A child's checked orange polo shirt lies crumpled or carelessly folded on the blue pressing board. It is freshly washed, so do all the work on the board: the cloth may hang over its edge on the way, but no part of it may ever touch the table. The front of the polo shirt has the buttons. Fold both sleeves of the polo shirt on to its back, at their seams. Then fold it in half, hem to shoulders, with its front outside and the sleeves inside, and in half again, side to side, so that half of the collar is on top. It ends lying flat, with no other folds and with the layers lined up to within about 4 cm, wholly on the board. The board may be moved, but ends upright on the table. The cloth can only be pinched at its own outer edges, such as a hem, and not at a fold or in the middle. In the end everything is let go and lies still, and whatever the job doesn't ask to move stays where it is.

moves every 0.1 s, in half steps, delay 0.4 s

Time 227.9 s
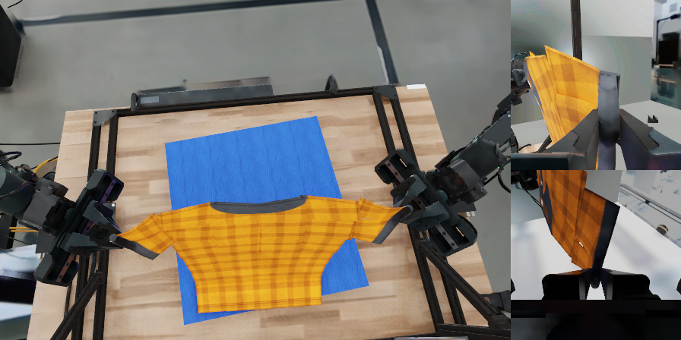C568 R550630287425449458549499413012 L445633277593483467467500406012

R495590589476526482490 L493586585474476505490
R493592588476526482490 L493588585474476505490
R493592585473528479490 L493586585470474507490
R491594584470530477490 L493588582467474510490
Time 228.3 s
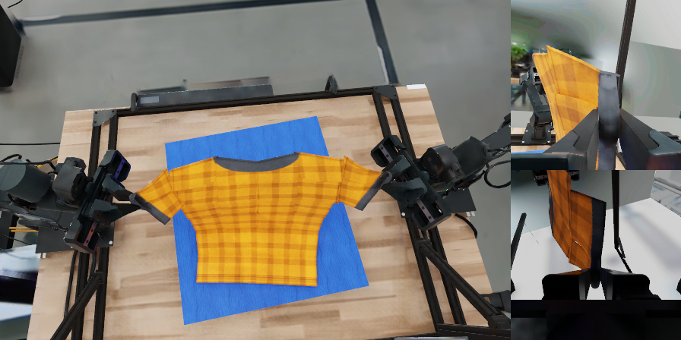C568 R550644306415451480532483407012 L445647296598482488485483403012

R488594579464530475490 L492590580460470512490
R483598575458532473490 L491594574454466518490
R481596568453532472490 L491592568449464521490
R479596567450534470490 L491592568443462525490
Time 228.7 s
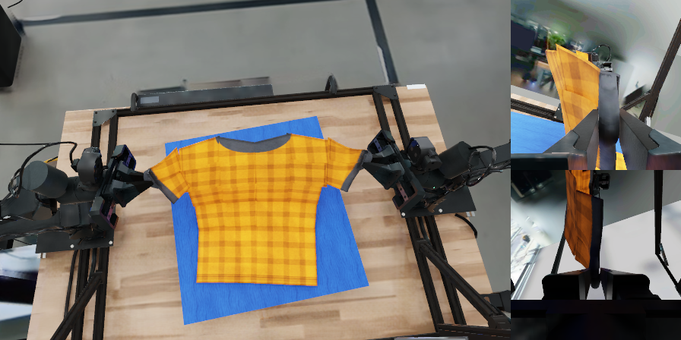C568 R549662324408461506510463408012 L443664314599486510504463407012

R478580559450532467490 L493578562441466528490
R476568555452530464490 L495566556443470529490
R472552549453528462490 L499548554443476535490
R474542548453528459490 L502540550442480536490
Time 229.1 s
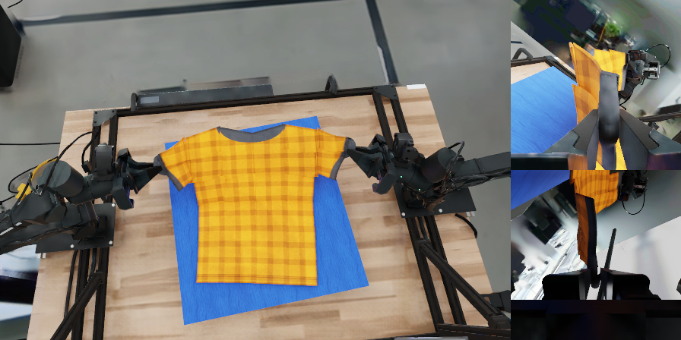C568 R546681339408484536481438424012 L441681329594505535530438428012

R472532544454528458490 L504530548441480538490
R473530542453526456490 L504532544440480540490
R463508522460516450490 L518508526448488546490
R456490504466506439490 L534490508454496550490
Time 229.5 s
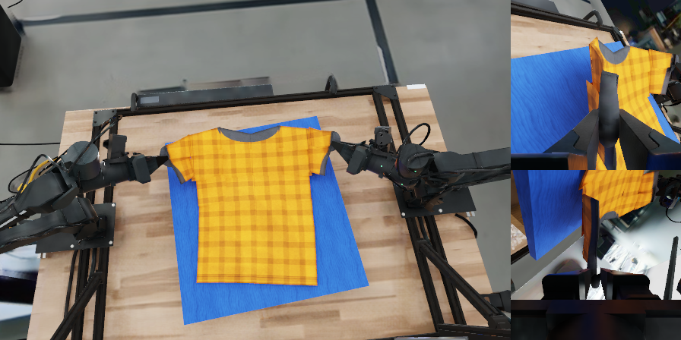C568 R542694350419523554449427455012 L440693340580541543557426465011

R443480492482496444490 L552480502472506549490
R435482493492490454490 L560482503484510543490
R430498492497484468490 L566496505491516531490
R432512493497482475490 L568512507493518522490
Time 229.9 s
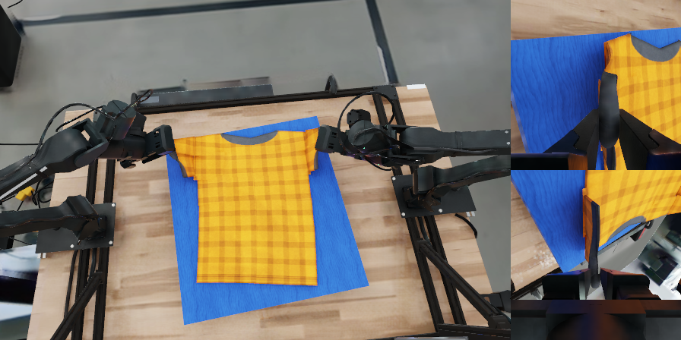C568 R535698356443564552421441485012 L443697346557578527581441499011

R441534495493482487490 L561536506490518513490
R448548496489484492490 L554548506490516507490
R461554498488488496490 L535552507488510503490
R473548499490492497490 L526548505487508500490
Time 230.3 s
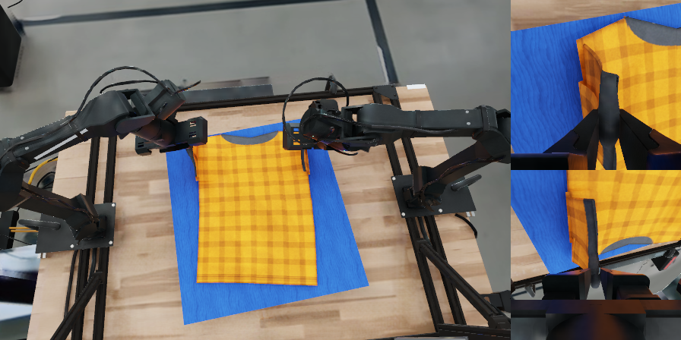C568 R522696355461581544408465481012 L455695347535593514594465497011

R484538501491496498490 L515538504490504500490
R490530500492498497490 L510528500494504501490
R496514499 L504514498
R498506499 L501504498
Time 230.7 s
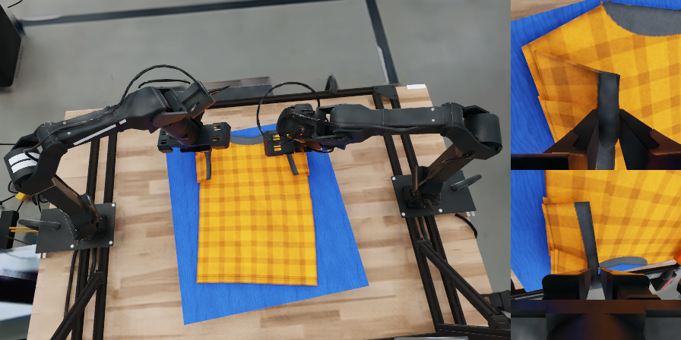C568 R513705354462586534408469475012 L464704348532595504595469491011

hold
hold
hold
R500502500500498500517 L500502500500500500517
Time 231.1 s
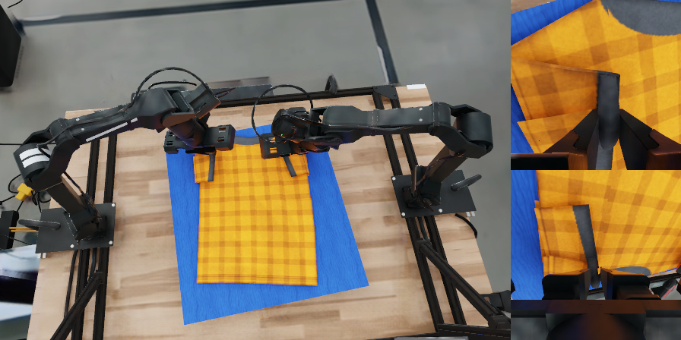C568 R512710354462588530408469475012 L466708349532595500594468490011

R500502500500500500517 L500502500500500500517
R501502498500500500514 L498502499500500500514
hold
hold
hold
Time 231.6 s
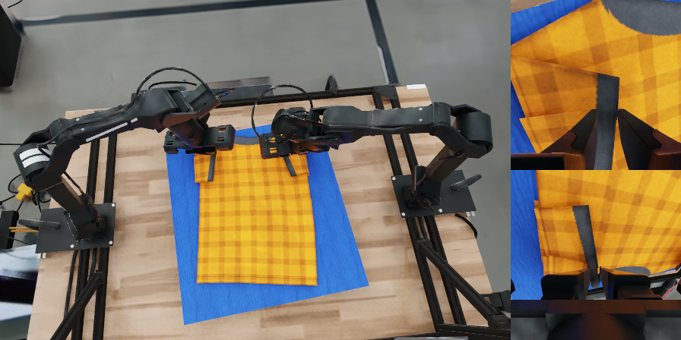C568 R512710354462588530408469474019 L466709349532595500594469490019

hold
R511474488 L492470497
R520444480500498500500 L483442492500502500500
R523452430501474488515 L488450443504528505514
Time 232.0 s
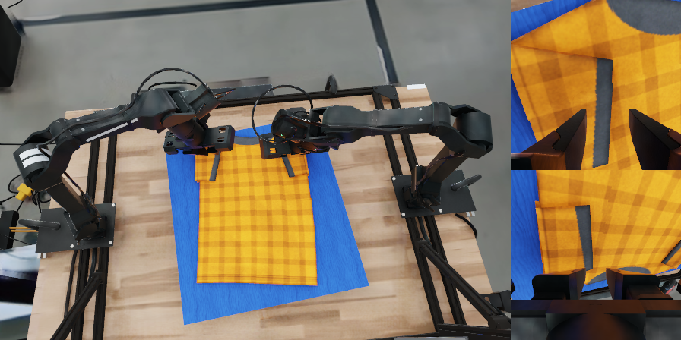C568 R512710354462588530408469474027 L466709349532595500594469490027

R520478387500452480515 L493478397509552512514
R517494365501440476509 L501496370512566514508
R516498367502440474500 L500500372512564514500
R515500368502442474500 L500502372512564514500
R516502364501442473500 L501502370510564513500
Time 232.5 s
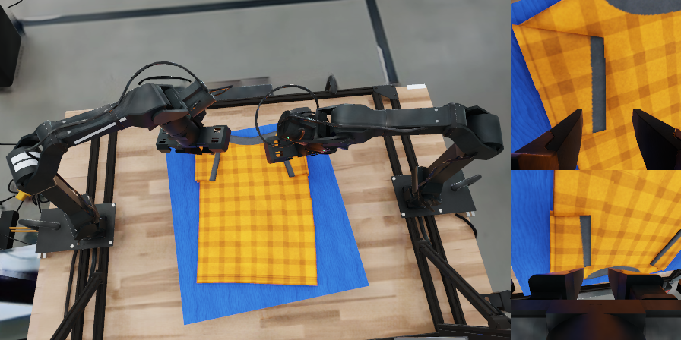C568 R515702345463589526410473465037 L464701341530595497593471479036

R516500367501442473500 L503500371510564513500
R518500368501440476500 L503502371510564513500
R518500368501440476500 L501500373512564511500
R518500368502440474500 L501500373512564511500
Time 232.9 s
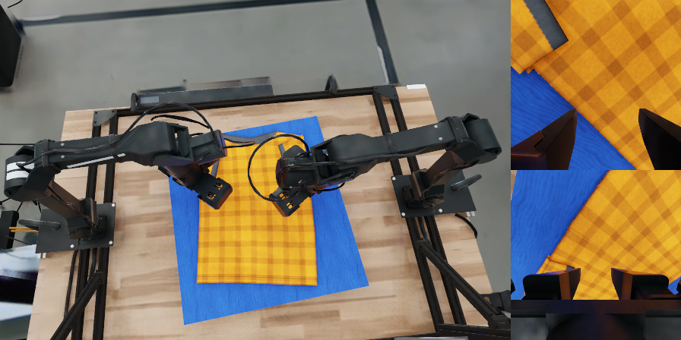C568 R518701318472595512429488431042 L464700315518598493575482437041

R516498367501440476500 L501502373512564514500
R519500366499440474500 L503500371512564514500
R515522401500456480500 L503522404508548509500
R510544434501472486500 L500546437507534508500
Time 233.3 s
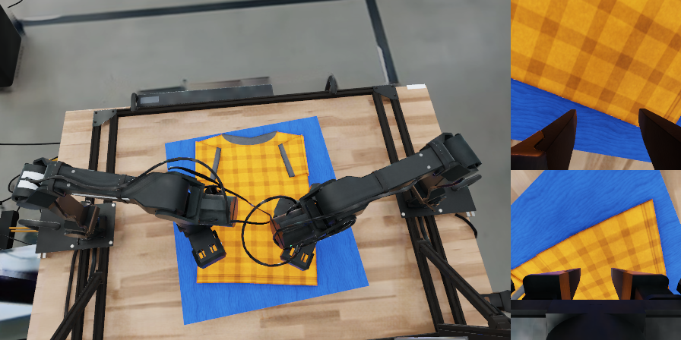C568 R521702291486599504462498408042 L464700289507600495541492409041

R499550472502488494500 L502552474503514502500
R500544490 L502544494
R501524498 L500524500
R500506500 L499508502
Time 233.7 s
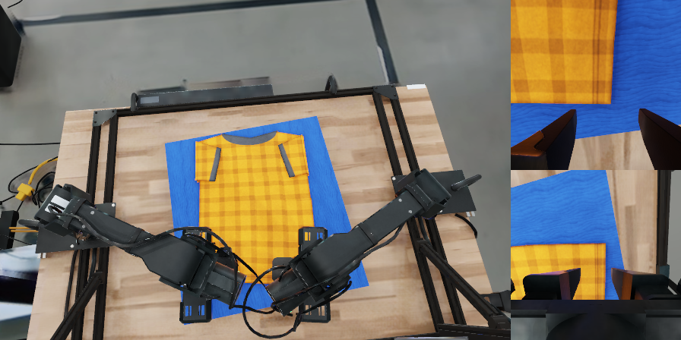C568 R525704269502600502497502400042 L464703267498600500503500400041

hold
hold
hold
hold
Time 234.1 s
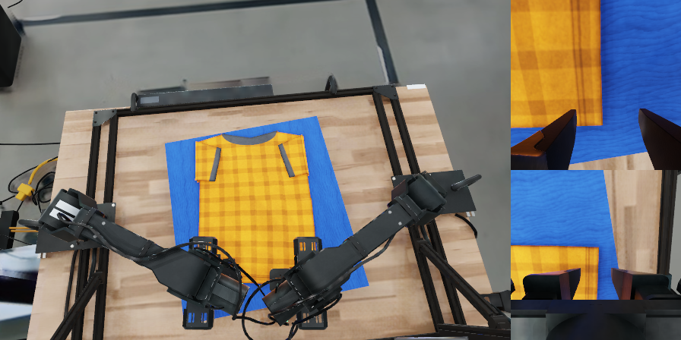C568 R524712266503600502500502400042 L464710265497600501499501400041

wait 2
R500502500 L502504501
R500506500 L500506503
R500508500499500502500 L501508506502502501500
R500508500 L501508506
R500508497 L502508504
R498508499 L500508503
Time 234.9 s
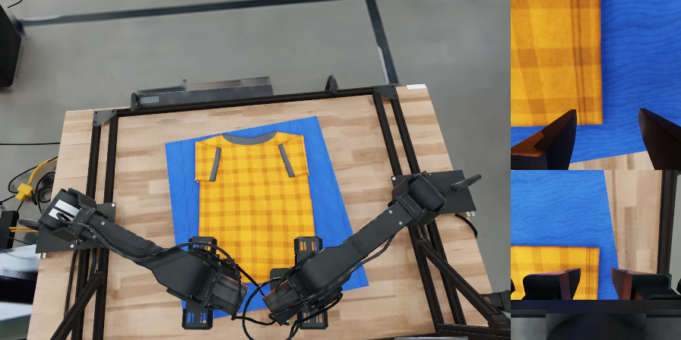C568 R525712266503600502500502400042 L464711265497600501499501400041

R500510500 L502508504
R501510498500502500500 L500508503
R501508498 L500510503
R500508500 L502510501
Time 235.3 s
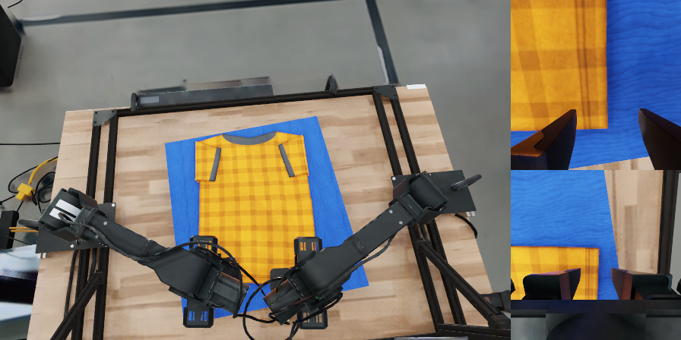C568 R524713266502600502500502400042 L464712266497600502499502400041

R502508501 L500510500
R502508501 L500508500
R500508500 L501506498
R501510498 L500508500
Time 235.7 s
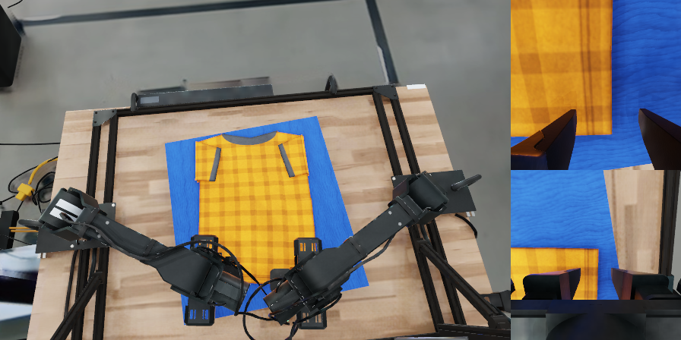C568 R524714266502600501499502400042 L464714267496600502499502400041

R500510500 L500510500
R500508500 L500508500
R500506500 L500508500
R502508501 L500510500
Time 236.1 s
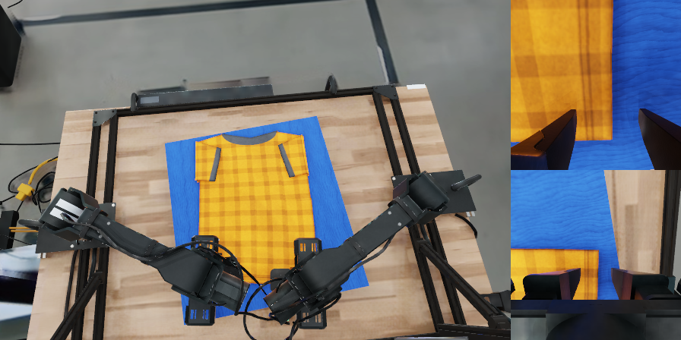C568 R525716266502600501499501400042 L464716267497600502499502400041

R500500500 L500500500
R500500500 L500500500
hold
hold
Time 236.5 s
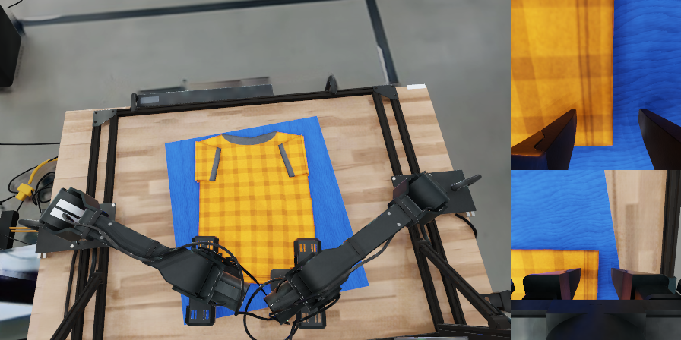C568 R525717266502600501499501400042 L464717267497600502499502400041

R500496500499500502488 L500496500500500500488
R500490500500500500488 L500490500500500500488
R501492498500500500463 L501490498500500500463
R501496498500500500469 L500496500500500500469
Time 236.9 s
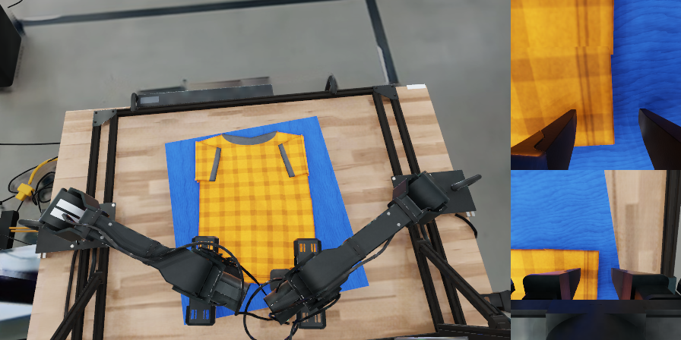C568 R524717266502600501499501400042 L464717267497600502499502400041

R502502501500500500482 L500500500500500500483
R500502500500500500489 L497502500500500500488
R501500498500500500489 L500500500500500500488
R501500498500500500489 L500500500500500500488
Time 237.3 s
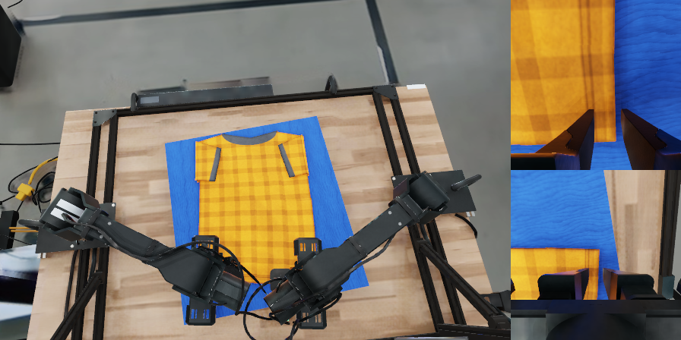C568 R524715266502600501499501400015 L465716267497600502499502400015

hold
hold
hold
hold
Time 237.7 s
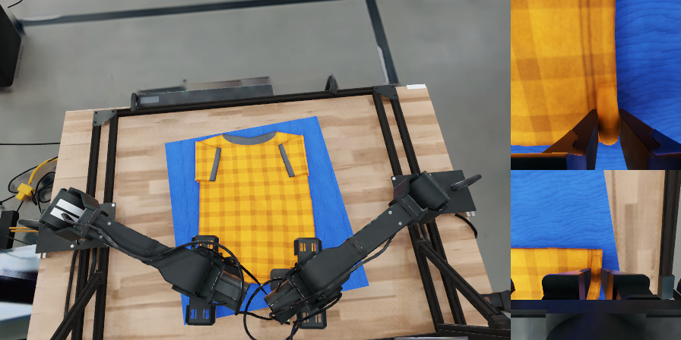C568 R524715266501600501499501400012 L465716267497600502499502400012

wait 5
R498482489490498500490 L499482482490498500490
R500464477480494497490 L496464462483496499490
R499442459467492497490 L496440436471492498490
R500432450460490497490 L493428424466490499490
R498420446456490499490 L492420421461492498490
R498420450456490499490 L491416423461492498490
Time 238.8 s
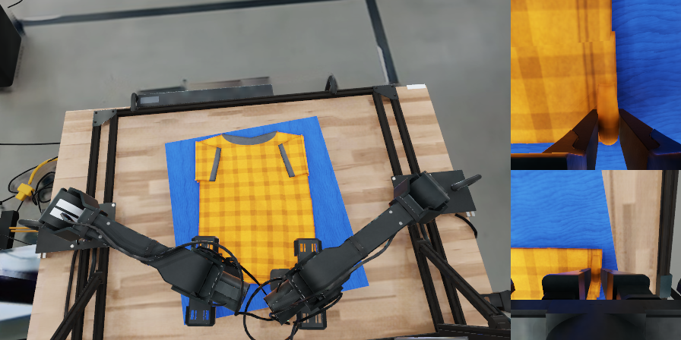C568 R524714265502600497500497400012 L464714265497600499499499400012

R498408453450494500490 L493404434457494497490
R498398456446498499490 L490396444451496498490
R496386479444502500490 L489388474448498496490
R496384499445504503490 L488386499448500493490
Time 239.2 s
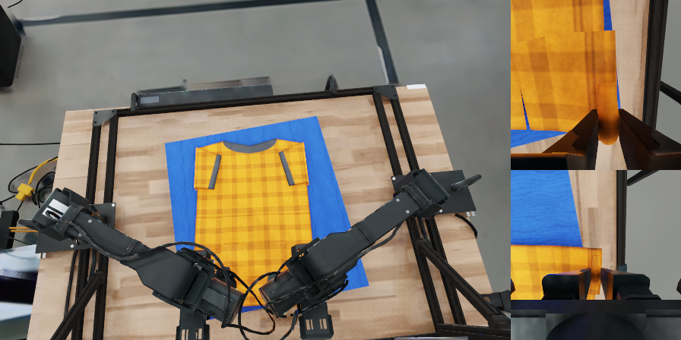C568 R524700255504595470505470405012 L463700250499597475506475403012

R493410552462506504490 L490410553458496493490
R494436594479506504490 L491436594468496493490
R495468619495506506490 L492468620483494492490
R495486625501508508490 L491486624493492490490
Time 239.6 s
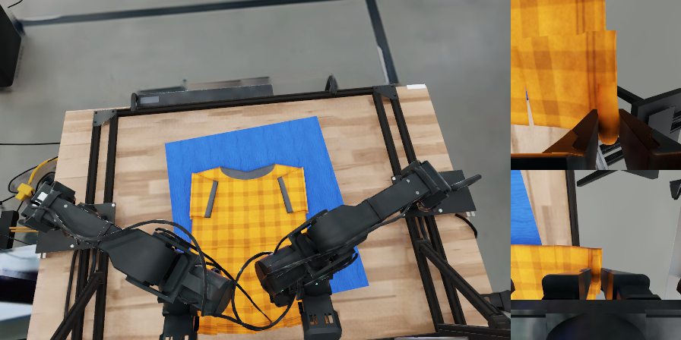C568 R522680248504578438504438422012 L462679242502583445509445417012

R494512624510508510490 L491512624505490486490
R494528624514510511490 L494528624515486487490
R492544620516508509490 L495544619520488490490
R493552618514506508490 L496552618520490490490
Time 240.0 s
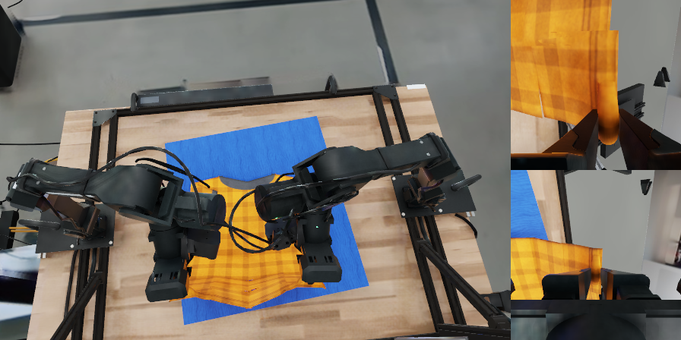C568 R521668267498569427503428431012 L460667260509570430509429430012

R491560614508502506490 L494560614518496493490
R492564610 L494564611517498498490
R490570606504500501490 L497570606515502504490
R491574601508498499490 L498574602514504508490
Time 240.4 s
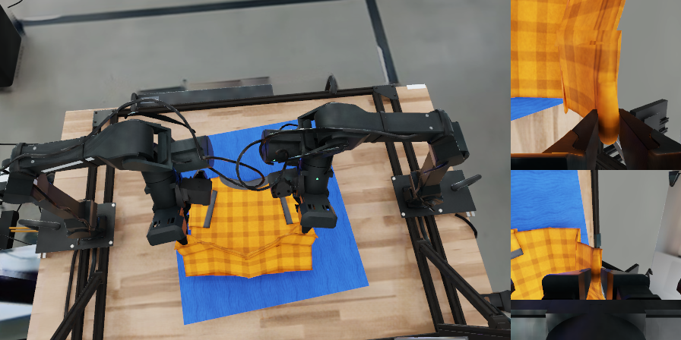C568 R519673292489574434504434425012 L459673285521575438509435425012

R493578595512496497490 L497578593512506511490
R493580588514494495490 L495580589512508514490
R494574574506496495490 L496574575501506508490
R494564561498498496490 L498564562489502502490
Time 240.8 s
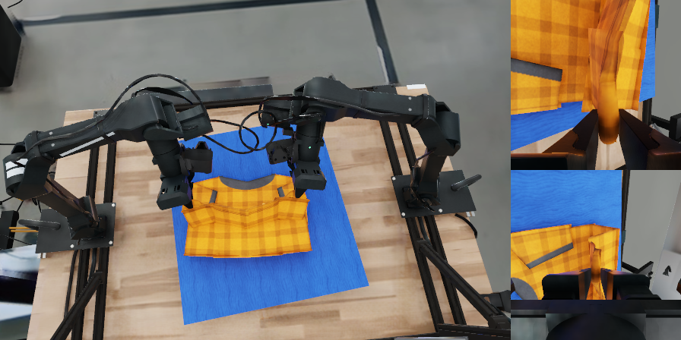C568 R518686314487576436504436423012 L458686307522581446509443418012

R496550542491498498490 L498552546481498495490
R496542532486500499490 L497544533476498495490
R497530520488500499490 L499530522482498494490
R498522516493500500490 L499522517486498495490
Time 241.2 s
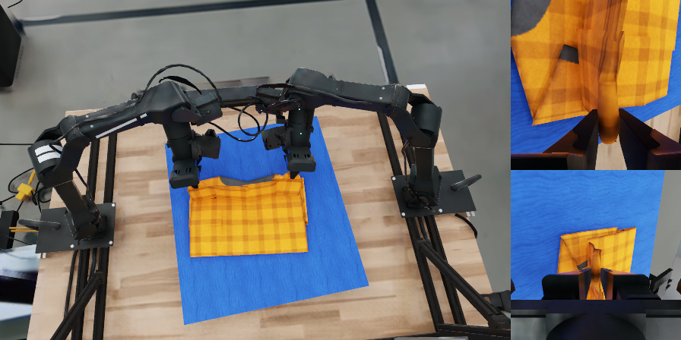C568 R517701330492580440505440420012 L457701323514584448509446416012

R500510507 L500510507494500498490
R500502503 L500504503
hold
hold
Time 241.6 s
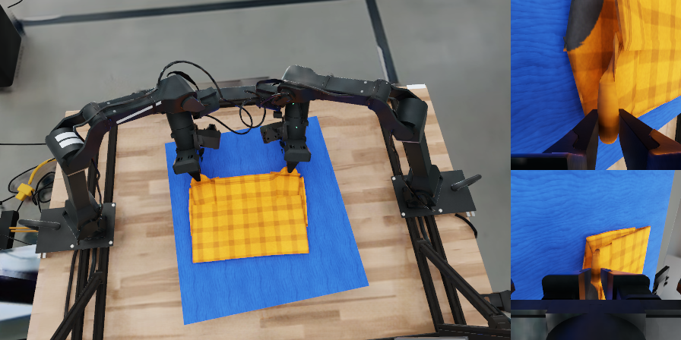C568 R517709336492575435504435424012 L457709330518576437508435424012

hold
hold
hold
hold
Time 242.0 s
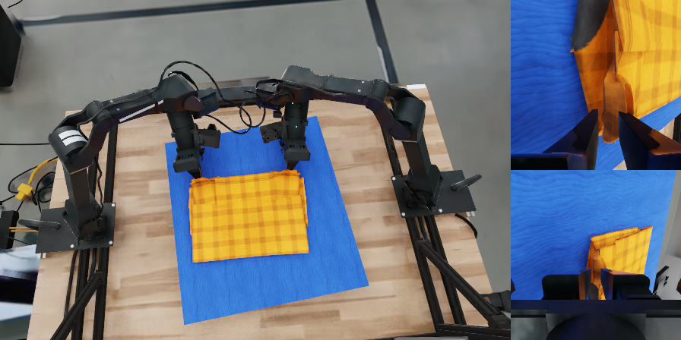C568 R517710337492575434504434425012 L457710330518574436507434425012

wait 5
R498502499500498500517 L500500500500500500516
R500502500500500500517 L500500500500500500516
R500500500500500500514 L500500500500500500514
hold
hold
hold
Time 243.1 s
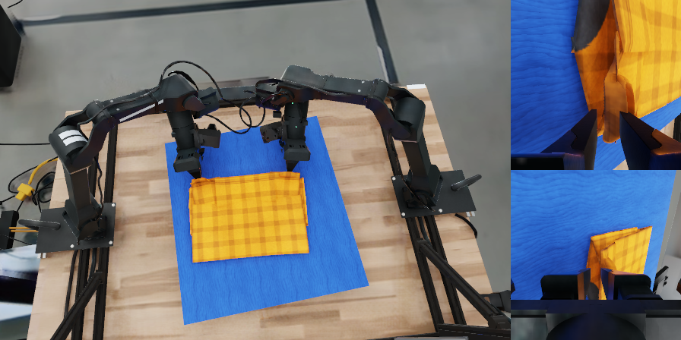C568 R516710337492575434505434425020 L457710331519574436507434425019

hold
R501486508500500503500 L497476513502500494500
R503472520501500506500 L494456528503500490500
R515458519506502509513 L534456501510518477509
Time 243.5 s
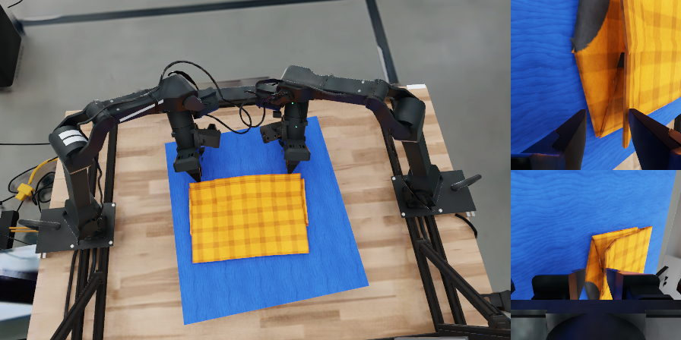C568 R516710337492575434505434425028 L457710331519574436507434425027

R529452512510504510513 L579470465511534468509
R546458492518508519508 L608482441516542459505
R557468475523510525500 L612490439516542452500
R559474469527510531500 L611494436519542449500
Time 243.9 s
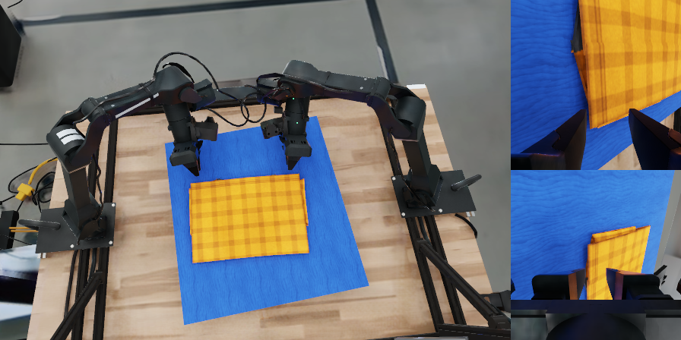C568 R517706339490575434506435425030 L457705333521575437503435424029

R559472469527510531500 L611494436519542449500
R561472469527510531500 L611490436519542449500
R560472470529512532500 L610492438519542449500
R561472469529512532500 L610492438519542449500
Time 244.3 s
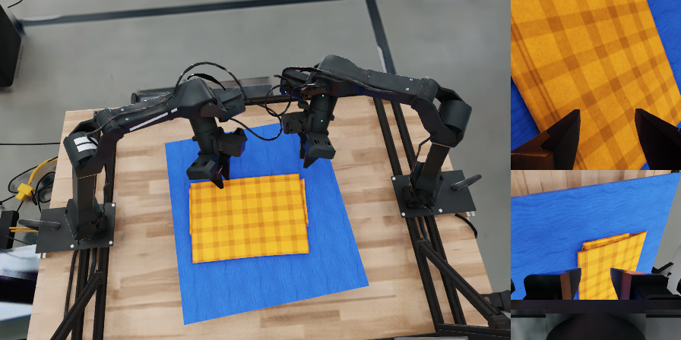C568 R526698337476580446510446416040 L477702322525574438464448423036

R561472469527510531500 L611494436519542452500
R560472470527510531500 L607492438519542449500
R560472470527510531500 L603490440517540445500
R555476474524510528500 L579516449513528460500
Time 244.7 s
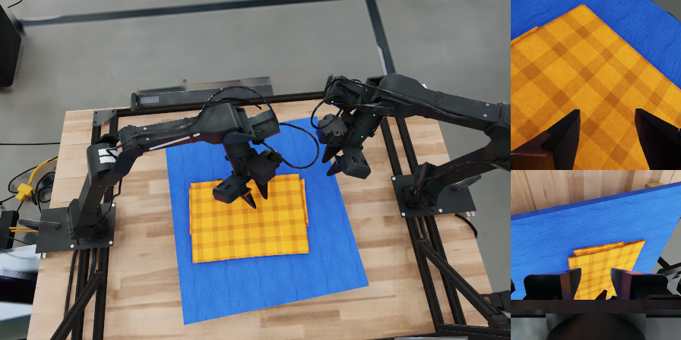C568 R539693331455582464514467407040 L500701310533572439429477434036

R547478478519508525500 L558540456508518476500
R532484484514506518500 L530548470502508494500
R523488490510504513500 L515538487
R512494497505504506500 L504520495
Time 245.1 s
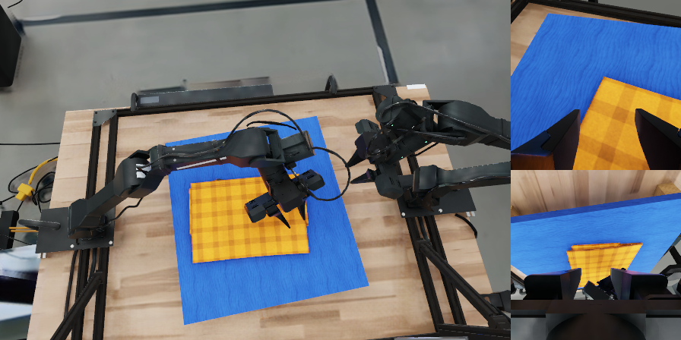C568 R551687325437576483512488401040 L520701297540566437411512457036

R503496500 L502506497
hold
hold
hold
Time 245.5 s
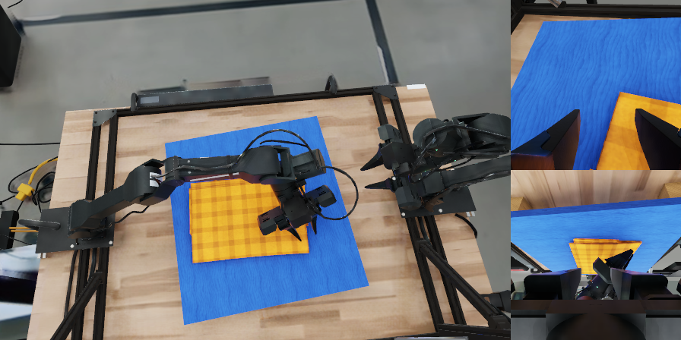C568 R557684322428569493510500400040 L526709292540565436409518462036

hold
L498506499500500503500
L498508499
L497510500
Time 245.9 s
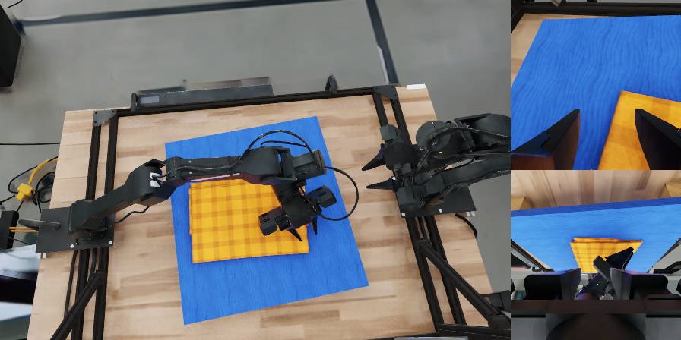C568 R557684321428569493509500400040 L526710292540565436409519462036

L497510500500498503500
L497510500
L499508502502500501500
L500510500
L500510500500500503500
L498512499
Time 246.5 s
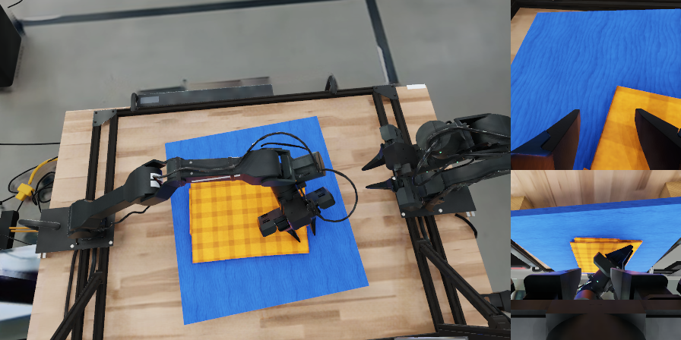C568 R557684321428569493509500400040 L526712292539566436409517461036

L498510499
L500512500
L500510500
L500500500
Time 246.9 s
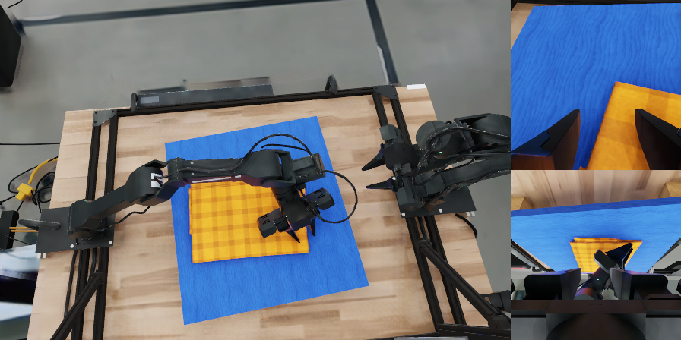C568 R557684321428569493509500400040 L526714292538567436409516461036

L500500500
L500504503
hold
L500502500500500500489
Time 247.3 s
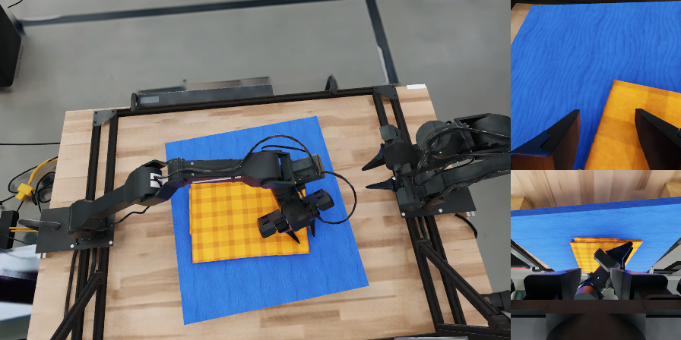C568 R557684321428569493509500400040 L526714292539566436409516462036

L499500502500500500489
L500502500500500500468
L500500500501500498473
L498500499500500500485
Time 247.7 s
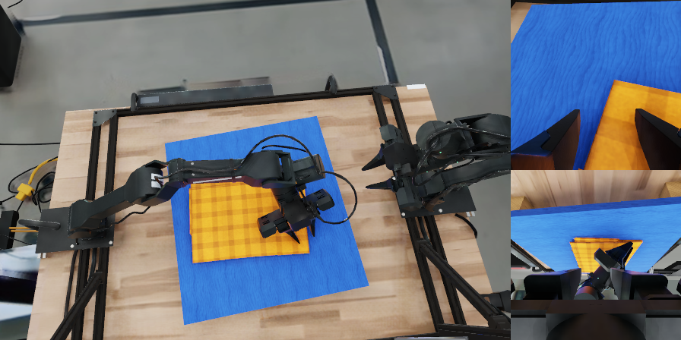C568 R557684321428569493509500400040 L526714292539567436409516462034

L502498501500500500487
L502498501500500500487
L499498502500500500487
hold
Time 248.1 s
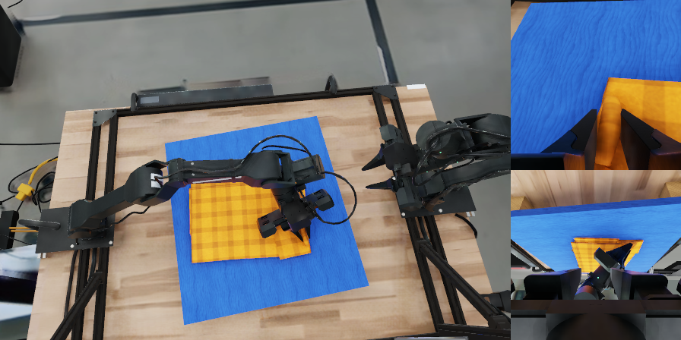C568 R557684321428569493509500400040 L526715292539567436409516461013

hold
hold
hold
hold
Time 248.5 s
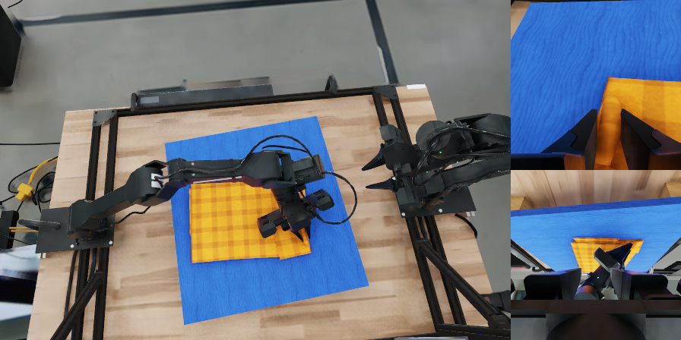C568 R557684321428569493509500400040 L526715292538567436409516461013

L496480499507508488490
L490464500511518478490
L484438498521530466490
L480424497524534458490
L461410495522530461490
L445404496517522468490
L428410493509510479490
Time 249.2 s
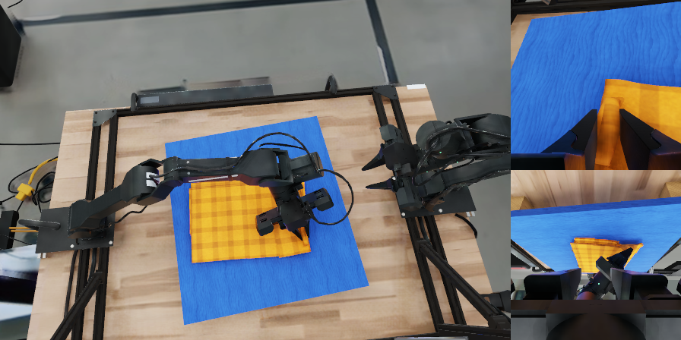C568 R557684321428569493509500400040 L524710292540566437408527470013

L416416491504504485490
L404434490501500486490
L396450488501500483490
L390470489500500480490
